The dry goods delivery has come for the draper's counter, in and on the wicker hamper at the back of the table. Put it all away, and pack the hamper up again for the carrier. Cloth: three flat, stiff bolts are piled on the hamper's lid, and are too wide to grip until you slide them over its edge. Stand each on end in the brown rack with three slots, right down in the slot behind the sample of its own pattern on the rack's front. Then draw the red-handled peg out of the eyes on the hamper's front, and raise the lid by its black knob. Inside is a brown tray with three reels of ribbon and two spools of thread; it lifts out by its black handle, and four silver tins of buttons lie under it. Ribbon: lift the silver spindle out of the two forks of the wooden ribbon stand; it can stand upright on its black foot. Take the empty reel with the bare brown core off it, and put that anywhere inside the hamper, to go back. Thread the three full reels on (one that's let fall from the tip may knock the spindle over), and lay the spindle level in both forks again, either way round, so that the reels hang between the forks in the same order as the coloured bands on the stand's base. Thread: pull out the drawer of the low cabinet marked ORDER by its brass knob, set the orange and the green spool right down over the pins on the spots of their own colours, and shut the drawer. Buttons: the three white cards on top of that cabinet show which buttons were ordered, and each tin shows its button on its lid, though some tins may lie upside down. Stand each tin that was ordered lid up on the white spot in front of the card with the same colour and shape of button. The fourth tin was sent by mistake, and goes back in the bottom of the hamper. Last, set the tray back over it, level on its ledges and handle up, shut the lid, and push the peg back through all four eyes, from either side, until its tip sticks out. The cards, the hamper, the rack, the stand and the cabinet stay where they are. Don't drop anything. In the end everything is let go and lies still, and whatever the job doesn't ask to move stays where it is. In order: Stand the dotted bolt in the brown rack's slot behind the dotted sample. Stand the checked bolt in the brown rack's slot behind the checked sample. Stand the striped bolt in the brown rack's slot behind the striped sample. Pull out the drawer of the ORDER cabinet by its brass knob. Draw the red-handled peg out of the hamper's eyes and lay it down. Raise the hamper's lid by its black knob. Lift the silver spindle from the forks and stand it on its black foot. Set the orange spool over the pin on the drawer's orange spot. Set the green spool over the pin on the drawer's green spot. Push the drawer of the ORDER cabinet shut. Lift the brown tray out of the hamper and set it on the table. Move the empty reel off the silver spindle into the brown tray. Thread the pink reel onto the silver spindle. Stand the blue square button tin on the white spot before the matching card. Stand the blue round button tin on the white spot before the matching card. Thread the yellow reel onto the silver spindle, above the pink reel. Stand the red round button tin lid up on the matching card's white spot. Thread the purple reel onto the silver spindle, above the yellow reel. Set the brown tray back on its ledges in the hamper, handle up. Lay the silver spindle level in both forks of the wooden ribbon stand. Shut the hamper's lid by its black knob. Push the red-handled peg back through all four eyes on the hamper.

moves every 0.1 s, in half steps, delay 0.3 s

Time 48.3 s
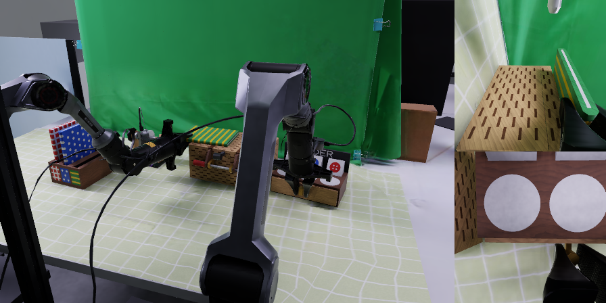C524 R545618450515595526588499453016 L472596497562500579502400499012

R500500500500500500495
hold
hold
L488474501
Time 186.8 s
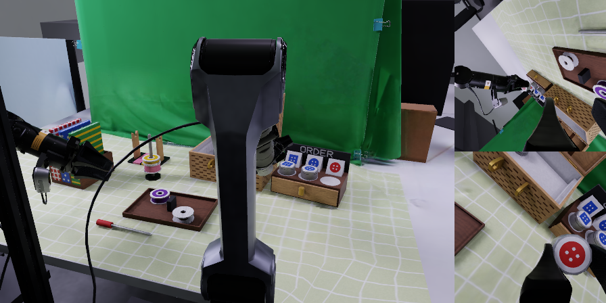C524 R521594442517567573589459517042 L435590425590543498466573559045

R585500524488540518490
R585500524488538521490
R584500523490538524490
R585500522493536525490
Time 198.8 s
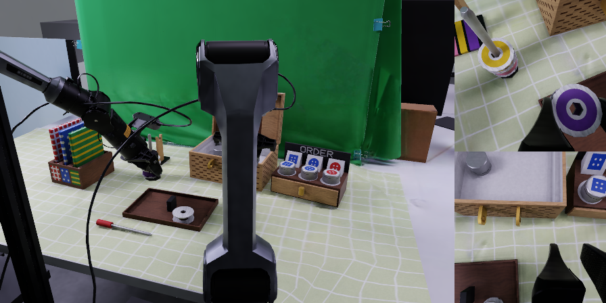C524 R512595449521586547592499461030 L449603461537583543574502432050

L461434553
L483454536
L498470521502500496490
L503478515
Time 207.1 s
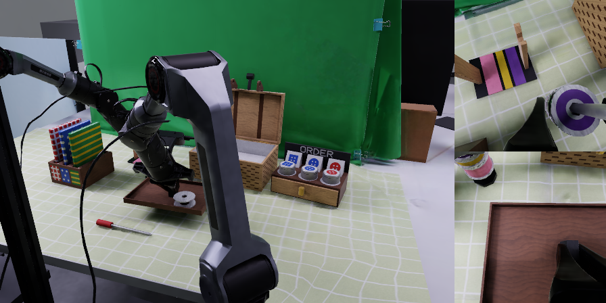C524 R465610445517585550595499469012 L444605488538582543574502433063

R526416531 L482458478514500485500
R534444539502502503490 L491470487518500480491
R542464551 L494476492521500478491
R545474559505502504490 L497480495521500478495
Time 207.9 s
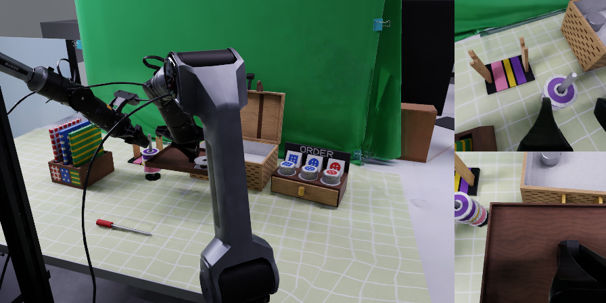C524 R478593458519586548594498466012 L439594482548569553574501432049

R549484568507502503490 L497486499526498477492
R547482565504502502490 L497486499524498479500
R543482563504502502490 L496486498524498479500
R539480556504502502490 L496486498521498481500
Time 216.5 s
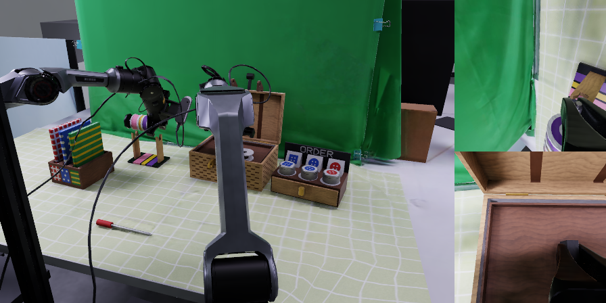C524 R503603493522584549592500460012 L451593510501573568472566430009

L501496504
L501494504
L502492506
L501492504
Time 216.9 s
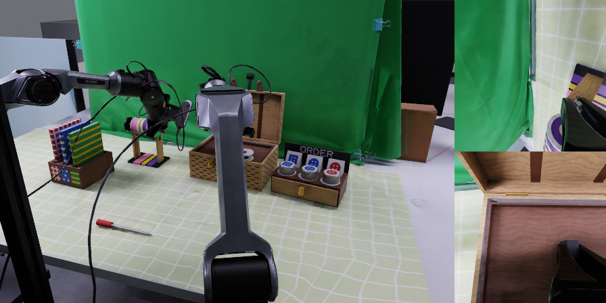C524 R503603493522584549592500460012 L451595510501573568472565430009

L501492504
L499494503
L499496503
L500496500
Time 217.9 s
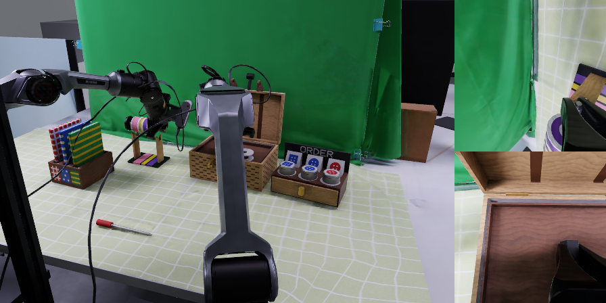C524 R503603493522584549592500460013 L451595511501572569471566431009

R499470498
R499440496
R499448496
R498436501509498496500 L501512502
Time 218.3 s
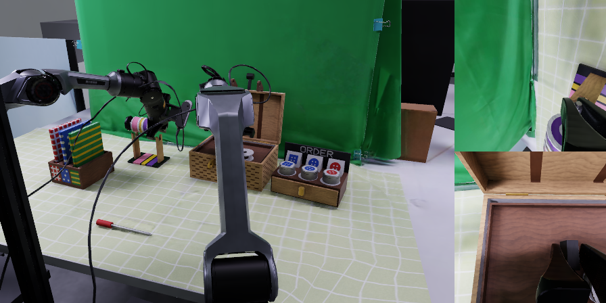C524 R503603493522584549592500460026 L451595511501572569471566431009

R497426509520498491500 L501526502
R497440509519498492500 L501526502
R502434520526498489500 L509530499
R502434528531498486500 L514530495
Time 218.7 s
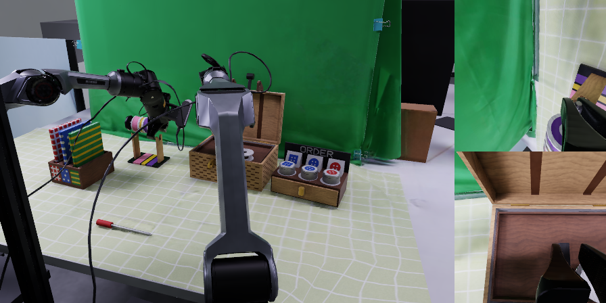C524 R504594494522583551591501460026 L451595511501572570471567431009

R505426535536498482500 L512522497
R507418539541498482500 L509512496
R507414539541498482500 L503514498
R507414539541498482500 L502522499
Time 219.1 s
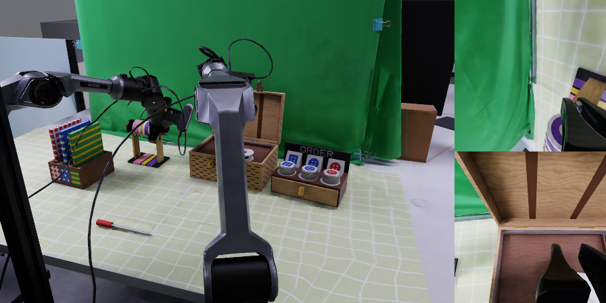C524 R506584497528573562591501459026 L452598511501572569471567431009

R501440526529496485500 L502522499
R500446524527496486500 L501530497
R500450524525496487500 L499534498
R501452523524498489500 L498534501
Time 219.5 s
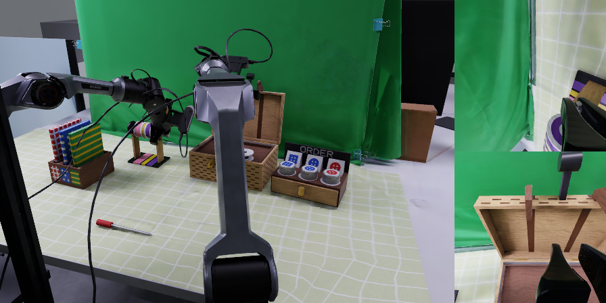C524 R510572504535556576591501458026 L453599511501572570472567432009

R499466516516498491500 L498528501
R496472515514498493500 L499520498
R496476515514496493500 L499516498
R495476518514496493500 L499514498
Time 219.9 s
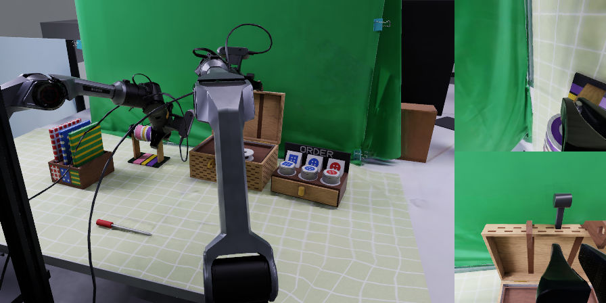C524 R511564508538543582591501458026 L453602511501571570471567432009

R496480515512496492500 L499514498
R497484514508498494500 L499514498
R499486513508498494500 L501512497
R499484513508498494500 L501508497
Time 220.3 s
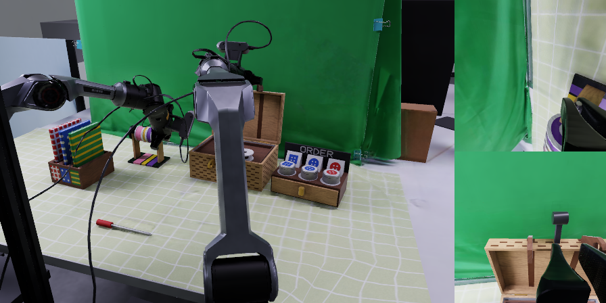C524 R512559510539536585591501458026 L453603511501571570471567432009

R500486510508498494500 L501506497
R500490507507498495500 L501504497
R499496506
R499500506
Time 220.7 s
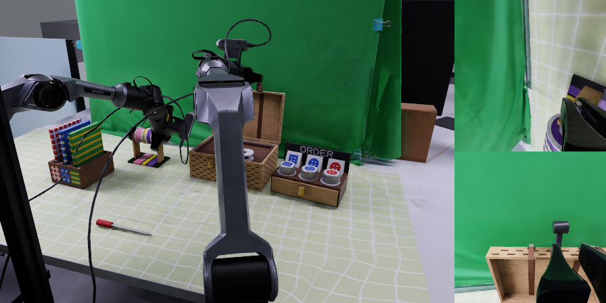C524 R512557511539531586591500458026 L453604511501572570471567431009

R498504504
R498504504
R498504504
R498504504
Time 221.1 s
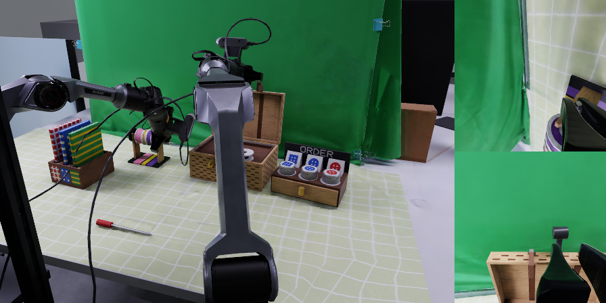C524 R512556512540529587591501459026 L453605511501572569471567431009

hold
hold
hold
hold
hold
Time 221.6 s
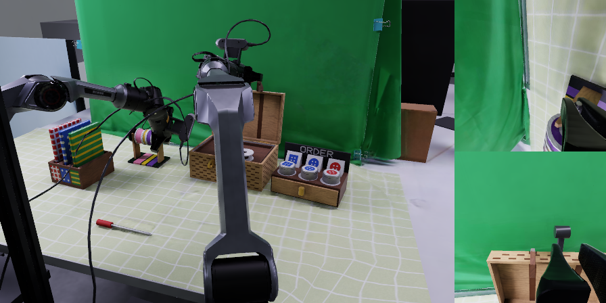C524 R512556512539529587591500459026 L453605511501572569471567431009

R510500518508500497500 L500498500500500500516
R519502538514500493500 L500498500500500500516
R526504552519502492500 L500498500500500500512
R528506558520502491500
R519502538515500494500 L495478482
R507498517508500497500 L492456460497496499500
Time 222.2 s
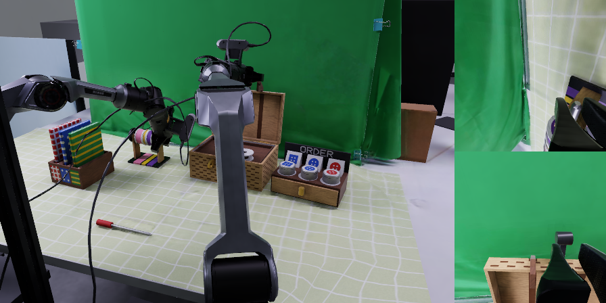C524 R514556516540523589591500459026 L453605511501572569471567431023

R501494504 L493460461
R497490499 L487462449490498500500
R499494498 L480468439483500500500
L478476440480502499500
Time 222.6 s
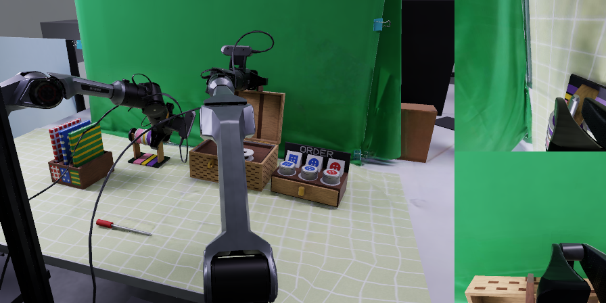C524 R517558522541516590591500459026 L454600508502571570471568432023

L479490430476502497500
L474506420473502496500
L473516414472504495500
R497500499500500500488 L470518411471502496506
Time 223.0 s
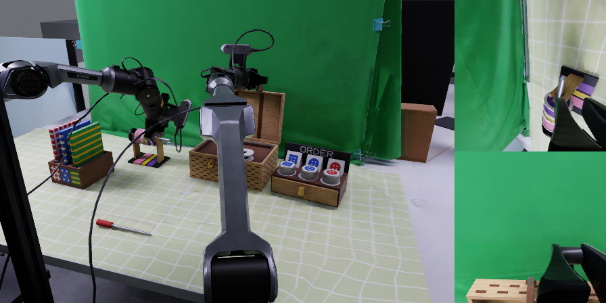C524 R517557522541515590591500459026 L452592500503575566471564429023

R497500499500500500488 L469516409471502496506
R499500498500500500493 L469516409469502494500
R502500499500500500494 L467516406469502494500
R502500499500500500494 L469516405468502495500
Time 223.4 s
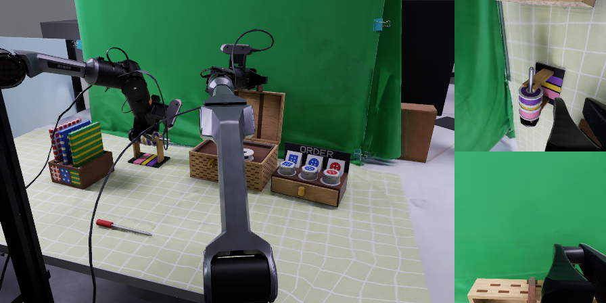C524 R517557522540515590591500459021 L447592487506583556470555422027

R502500499500500500494 L470514407471502496500
R502500499500500500504 L469514405469504497500
L469514405469504497500
L469514405469504497500
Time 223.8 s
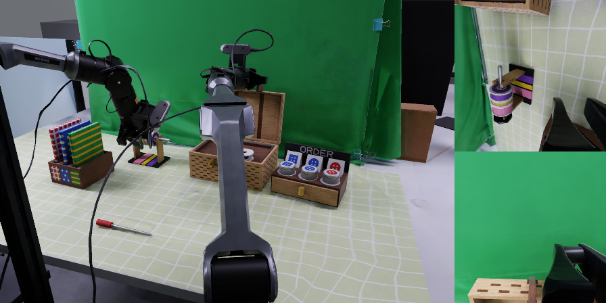C524 R517557522540515590591500459020 L442592473509590543471544415028

R493498486495500503500 L469514405469502494500
R485498474491500504500 L468514403468502495500
R479496466487500506500 L470512404468502495500
R477498460486500507500 L470512404469504497500
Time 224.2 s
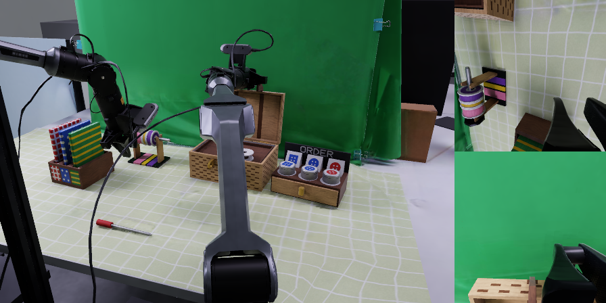C524 R517557522540515590591500459020 L437593459512595530469532410028

R474500455483500507500 L469512402469504497500
R474500452483500507500 L470512404469504497500
R471504444480500509500 L472530410471502496500
R469508437478500510500 L477548417472502495500
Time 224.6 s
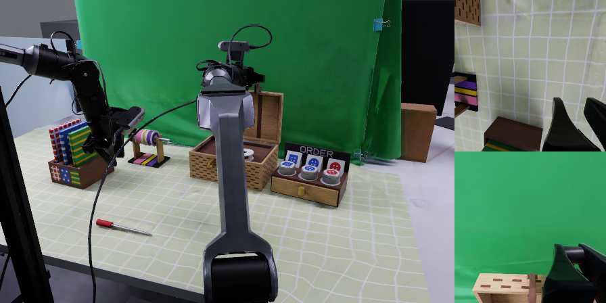C524 R514557516540522589591500459020 L432593445516598516469520407028

R470508443480500509500 L482552428475502495500
R473512443480500509500 L493564451481500494500
R473516443480500509500 L497576468487498495500
R472518442480500509500 L498588480489496495500
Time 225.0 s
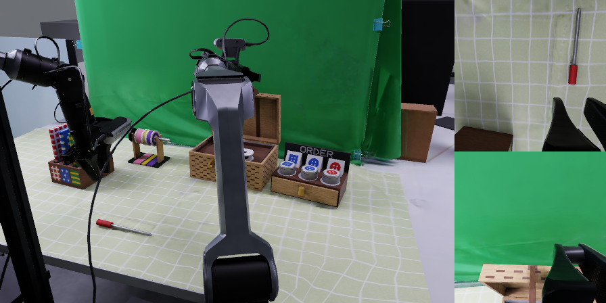C524 R510557507538534586591500459020 L427597432517599501467507406028

R479514459485500506500 L499568488492496498500
R477520453481500508500 L500542493493496500500
R472528442478500510500 L499520496494496499500
R475526449481500508500 L499514496496496501500
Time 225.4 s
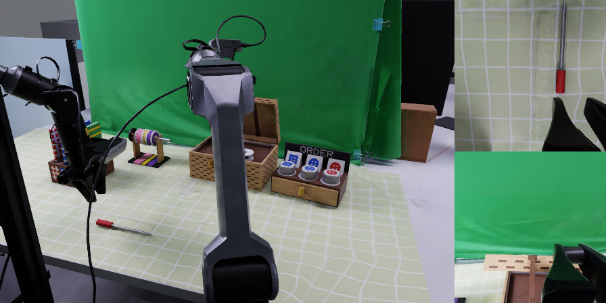C524 R506559498536544582591500459020 L426607427519598496466502406028

R474534448480500509500 L499514496496496501500
R470540443478500510500 L498514497496496501500
R476534451481500508500 L498512497496496501500
R476542451481500508500 L498508497
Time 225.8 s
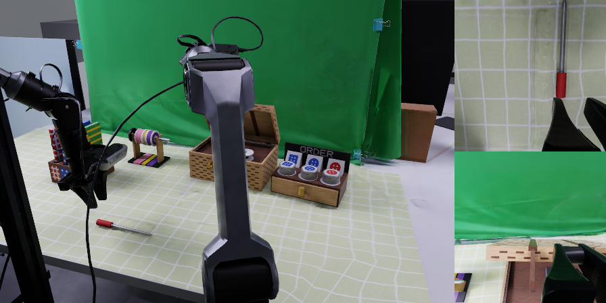C524 R502563490534554577591500459020 L426610426520598495466502406028

R474548448480500509500 L499504498
R479540456484500509500 L500502500501500502500
R477546460484500509500
R474554459484500509500
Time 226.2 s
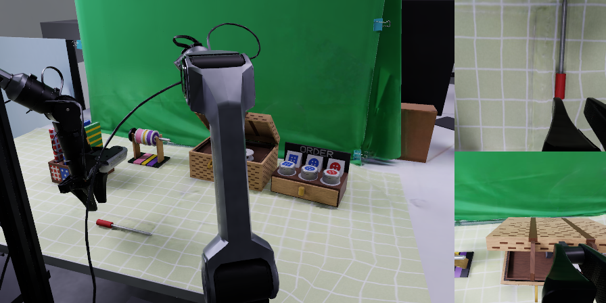C524 R499570482531564570591500459020 L426611426520598494467500406028

R478542469488500508500
R480548470487500506500
R481556472486498507500
R484544477487500506500
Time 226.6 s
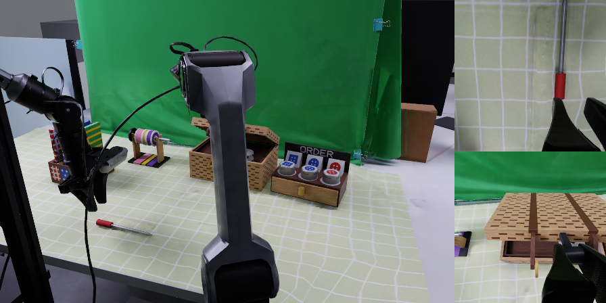C524 R496579475529571564591500459020 L426611426520598493467500405028

R486544480487500506500
R488546482487500506500
R489540484489500505500
R490542485489500505500
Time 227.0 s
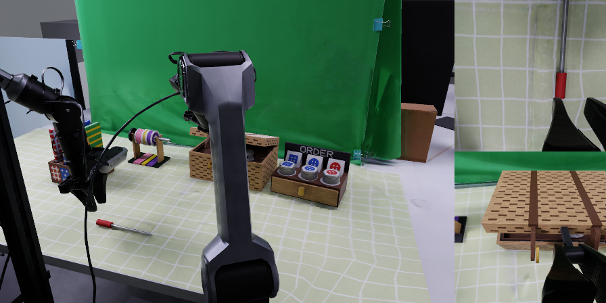C524 R494586471527576559591500460020 L426611426519598494468500405028

R494540487489500505500
R497540488489500505500
R495536489491500504500
R494532492492500503500
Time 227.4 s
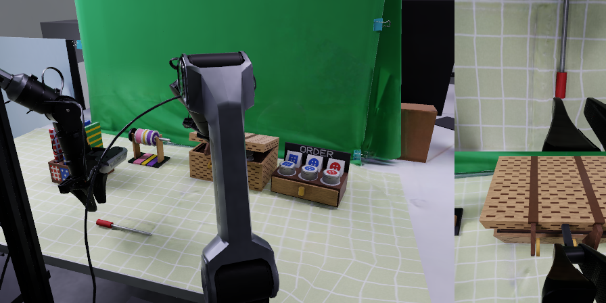C524 R493591469525579556591500460020 L425611426519598494468500405028

R495530493492500503500
R495532493492500503500
R497534492492500503500
R497534495492500503500
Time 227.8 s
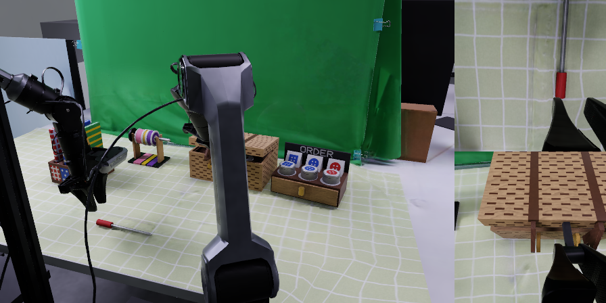C524 R493594468524581554592500460020 L425611426519598494468500405028

R497530495492500503500
R497524495492500503500
R498520497494500502500
R498516497
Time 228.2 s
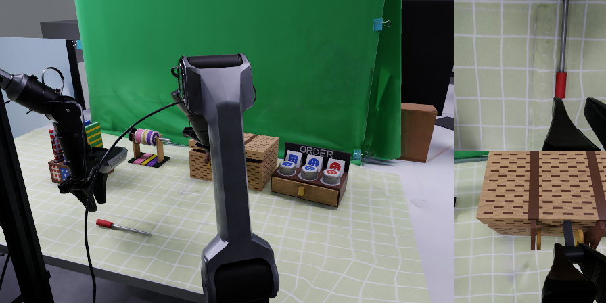C524 R492597467523582553592500460020 L426611426519598494468501405028

R498514497
R498514497
R498514497
R499512498
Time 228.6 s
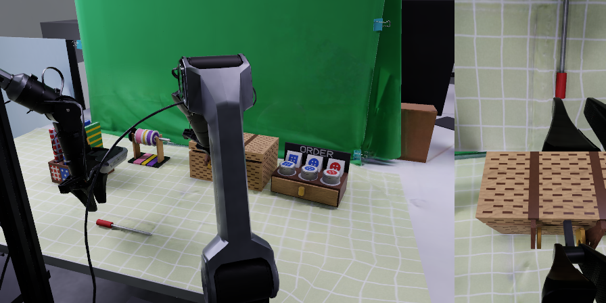C524 R492598467523583552592500460020 L426611426519598494468501405028

R499508498
R499504498
hold
hold
hold
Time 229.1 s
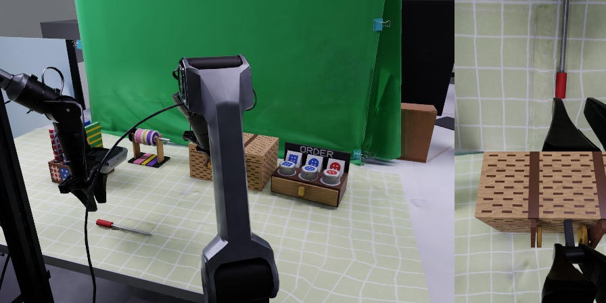C524 R492600467522583550592500460020 L426611426519598494468501405028

R500500500500500500514 L503516498
R500500500500500500506 L508532497500502500500
L509546496
L507552493
R491474484 L506550491
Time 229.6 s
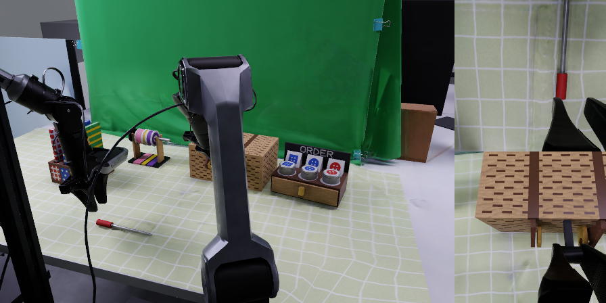C524 R492600467522584550591500460026 L426612426519598494467501405028

R487450467503496501500 L506544491
R484440460503494501500 L504536492
R498450462513482501500 L500524493
R515468465520472501500 L497512492
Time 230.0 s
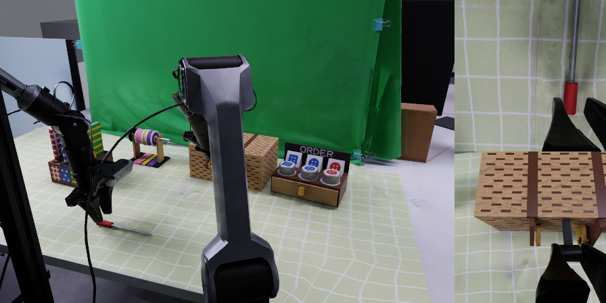C524 R492599466522584550591500460026 L428620426519598495467502406028

R523482467527464501507 L495506493
R531482474533462502507 L494506492
R529482475536462499509 L494506492497500502472
R528480474540462499505 L494506492497500502472
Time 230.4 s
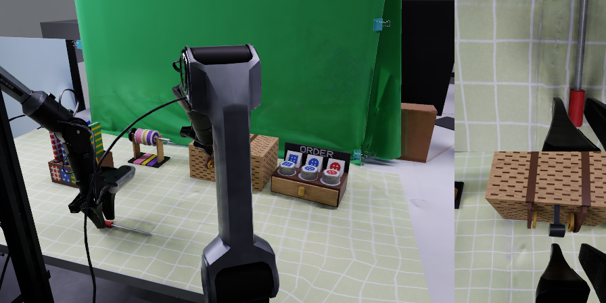C524 R492594458517582555595501469028 L429623426519598495467502406028

R528480471542466498505 L495504493498500501485
R529480468547468497500 L495504493498500501488
R529482465548474496500 L497504495498502501488
R531484464550474495500 L495502496498502501488
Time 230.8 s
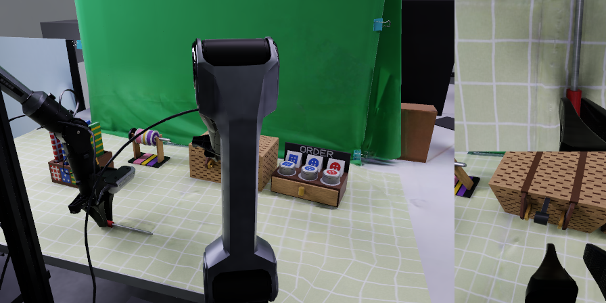C524 R498594451504572569599505489037 L429623426519598495467502406013

R529494468545480495500 L494474502498500501490
R526502470542486498500 L494444509501498502490
R517504476535488495500 L497428514
R515526483527490496500 L512434545513498494490
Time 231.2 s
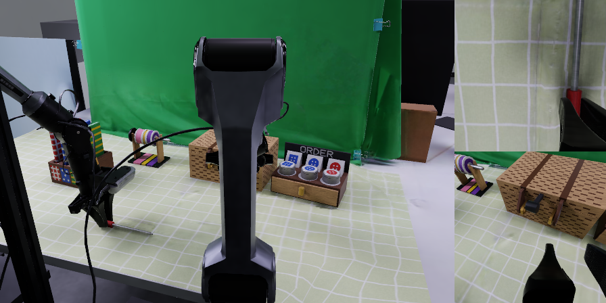C524 R504595444495555583600504504039 L429623426520598495466502406013

R514542488523494499500 L521450573520502491490
R512552489520494498500 L527462588524502489490
R510528493516496499500 L531466598528504488490
R507504500512498499500 L533472601530506487490
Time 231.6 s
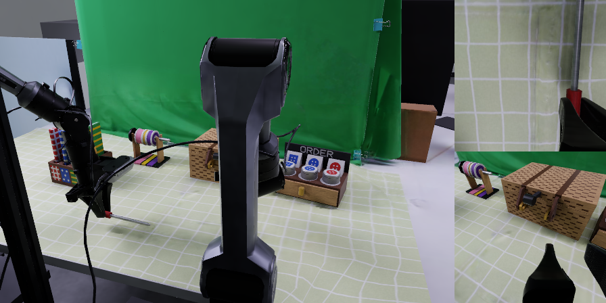C524 R507599440489542590599501511039 L429616427519598495466502406013

R504490502508500502500 L535476600530506487490
R501490502507500503500 L534476603530504487490
R501492502 L534474603530504487490
R501492502 L533474601530504487490
